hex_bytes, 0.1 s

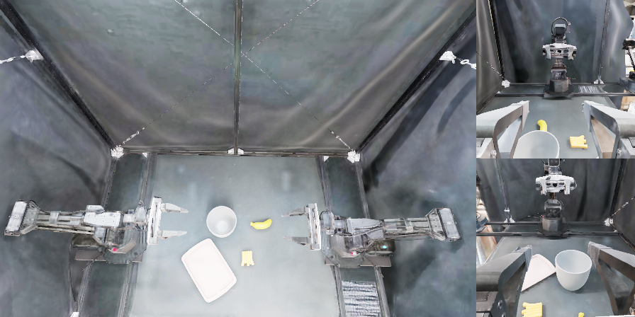R 174 940 214, -100 -1 2, 2 -2 100, 63. L -167 936 227, 100 4 0, 0 1 -100, 63. Camera 1250, 1 89 45, 100 -2 0

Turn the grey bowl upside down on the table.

8008008008008008000007CE7F58447D56AF93E000
